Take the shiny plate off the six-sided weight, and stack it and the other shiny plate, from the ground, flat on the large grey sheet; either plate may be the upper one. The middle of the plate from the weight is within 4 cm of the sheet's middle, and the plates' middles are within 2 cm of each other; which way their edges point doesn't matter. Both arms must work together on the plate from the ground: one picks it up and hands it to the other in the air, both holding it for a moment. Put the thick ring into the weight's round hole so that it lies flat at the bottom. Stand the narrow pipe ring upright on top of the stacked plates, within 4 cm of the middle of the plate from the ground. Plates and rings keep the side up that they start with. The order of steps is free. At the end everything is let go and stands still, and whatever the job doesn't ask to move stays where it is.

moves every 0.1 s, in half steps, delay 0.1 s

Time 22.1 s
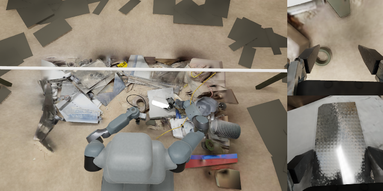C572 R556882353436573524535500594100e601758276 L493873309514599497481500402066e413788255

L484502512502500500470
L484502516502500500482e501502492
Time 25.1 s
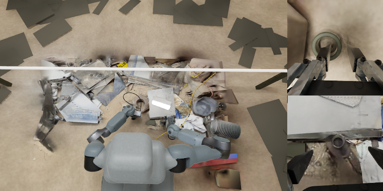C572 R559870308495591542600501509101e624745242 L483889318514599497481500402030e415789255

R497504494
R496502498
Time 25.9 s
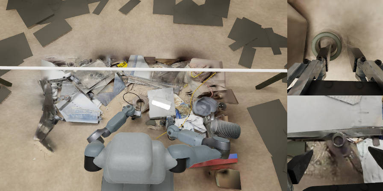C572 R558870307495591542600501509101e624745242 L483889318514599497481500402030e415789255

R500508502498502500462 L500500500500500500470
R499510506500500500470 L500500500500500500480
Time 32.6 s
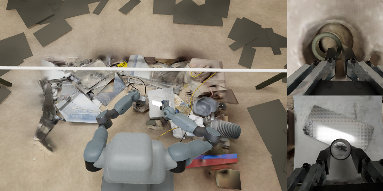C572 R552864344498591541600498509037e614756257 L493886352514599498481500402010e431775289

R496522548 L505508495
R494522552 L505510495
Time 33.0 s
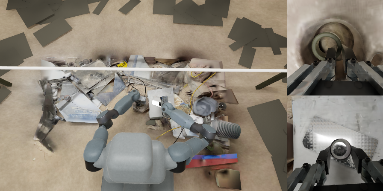C572 R550867353498591541600498509037e609759263 L493887352514599498481500402010e432775289

R502514514 L505504495e499492510
R501520506 L496504501
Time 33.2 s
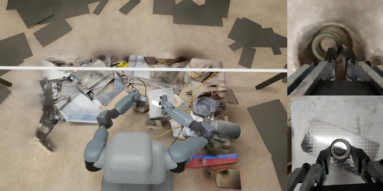C572 R550868355499591541600497509037e608759266 L494888351515599497481500402010e432774290

R500522502 L498504502
R500520502 L500504500
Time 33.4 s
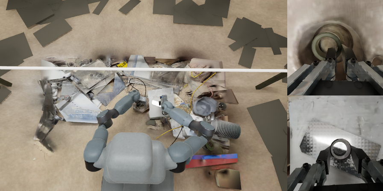C572 R551870356499591541600497509037e607759267 L493888351514599497481500402010e432774290

R498518500 L504504499
R500518500e494496513 L506502499
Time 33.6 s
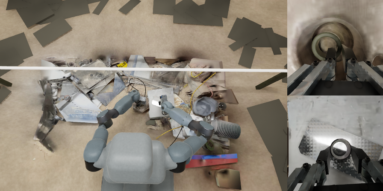C572 R550872356499591541600497509037e606759267 L493889351514599498481500402010e432774290

R500518500e494494515 L506502497
R500512502 L506502497
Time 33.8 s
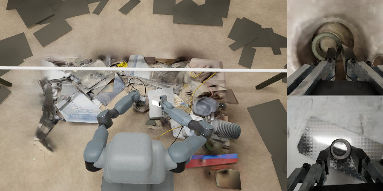C572 R550873356499591541600497509037e606759268 L493889351514599498481500402010e432774290

R500506502 L506502499
L504502497e499494506
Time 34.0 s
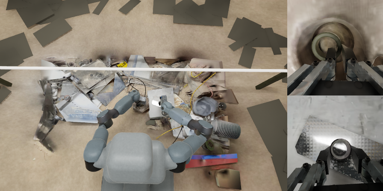C572 R551874356499591541600497509037e606759269 L493889351514599498481500402010e432774290

L504500497
hold
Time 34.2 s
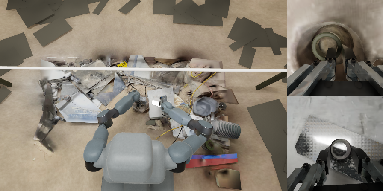C572 R551875356499591541600497509037e605759269 L494889351514599497481500402010e432773291

hold
hold
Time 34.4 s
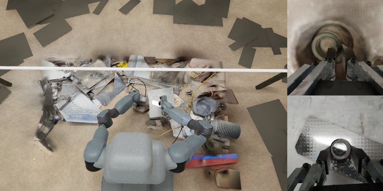C572 R551875356499591541600497509037e605759269 L494889351514599497481500402010e432773291

hold
hold
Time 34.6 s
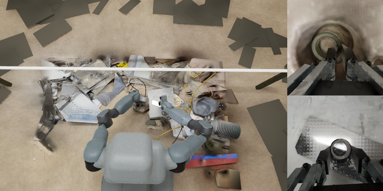C572 R550875356499591541600497509037e605759269 L494889351514599497481500402010e432773291

hold
hold
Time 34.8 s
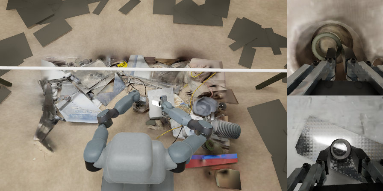C572 R550875356499591541600497509037e605759269 L494889351514599497481500402010e432773291

R500500500500500498525 L500500502500500500514
R500500500500500498525 L500500502500500500507
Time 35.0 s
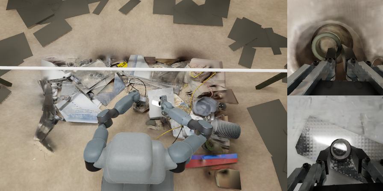C572 R551875356499591541600497509038e605759269 L494889351514599497481500402011e432773291

R498500500500500500523 L500500500500500500505
R500500500500500500508
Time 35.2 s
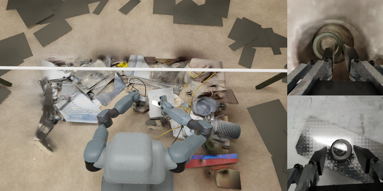C572 R550875356499591541600497509056e605759269 L493889351514599497481500402017e432773291

hold
hold
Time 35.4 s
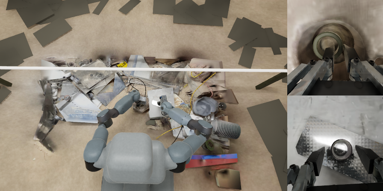C572 R550875356499591541600497509060e605759269 L494889351514599497481500402017e432773291

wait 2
R500480496 L502476500
R501460492 L502452500
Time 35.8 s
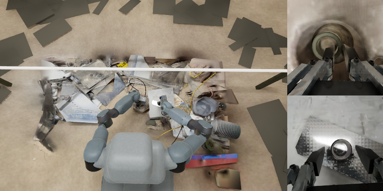C572 R550874356499591541600497509060e606759269 L493889351514599497481500402017e431773291

R499432490 L503418504
R496416487 L505396505
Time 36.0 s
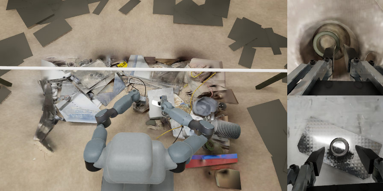C572 R551868355500591541600496509060e609756268 L493881350513599496482499402017e426772292

R494412487 L507390507
R492414487 L509396507
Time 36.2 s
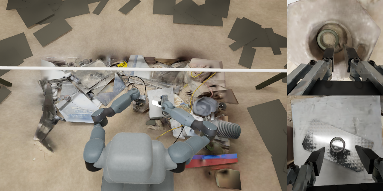C572 R551862353500591541600496508060e611754266 L493873350513599496482499402017e423770292

R493448493 L507438505
R494480501 L505474505
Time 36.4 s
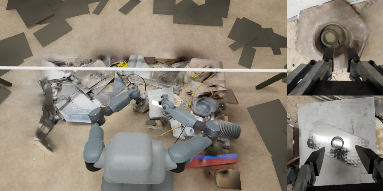C572 R551854352500591541600497509060e613751265 L493865351514599497481500402017e419768294

hold
hold
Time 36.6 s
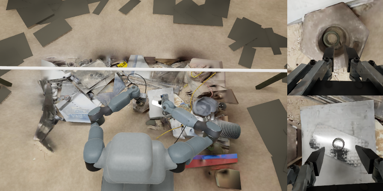C572 R550853353499591542600497509060e614751265 L494863351514599497481500402017e418767294

hold
hold
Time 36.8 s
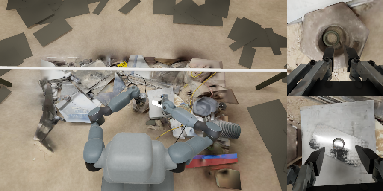C572 R550853353499591541600497509060e614751265 L494863351514599497481500402017e418767294

hold
hold
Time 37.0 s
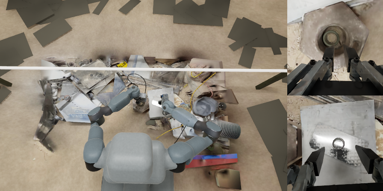C572 R550853352499591541600497509060e614751265 L494863351514599497481500402017e418767294

hold
hold
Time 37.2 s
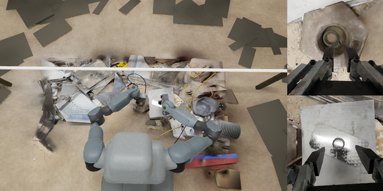C572 R550853352499591541600497509060e614751265 L494863351514599497481500402017e418767294

hold
hold
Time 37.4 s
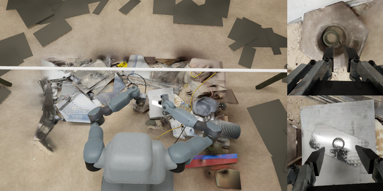C572 R550853352499591541600497509060e614751265 L494863351514599497481500402017e418767294

hold
hold
